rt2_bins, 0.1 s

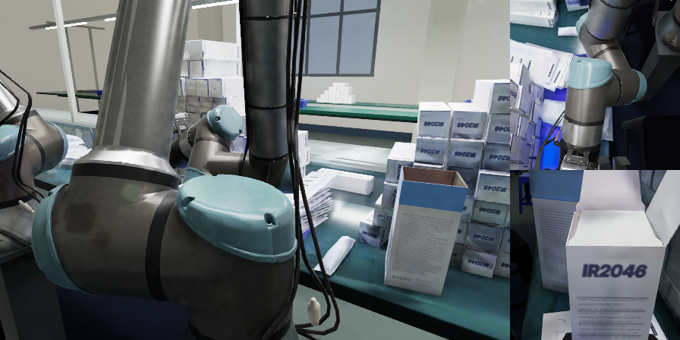R 320 191 96, 13 85 -50, 99 -16 -1, 48. L 260 94 443, 0 -34 -94, -100 0 0, 6. Camera -245 -486 347, 80 53 -29, 55 -84 0

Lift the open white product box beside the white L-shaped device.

0 119 119 142 119 128 130 118 128 128 128 128 128 128 237
